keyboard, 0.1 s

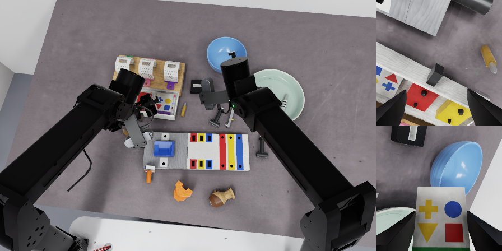R 140 644 359, 7 71 70, -21 -67 71, 55. L -155 691 260, 4 96 26, -92 13 -36, 64. Camera 763, 0 95 31, 100 0 0

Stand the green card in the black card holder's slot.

R> a6 w1 q3 l3 x41 L> x1
